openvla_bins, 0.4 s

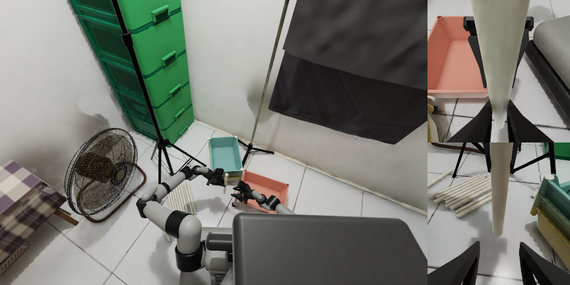R 121 301 1169, -82 3 57, 37 -73 57, 39. L 61 247 1138, 80 57 19, -38 73 -57, 14. Camera 1346, 0 -62 -78

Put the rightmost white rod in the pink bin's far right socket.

128 129 128 128 128 128 111 128 128 128 128 128 128 0
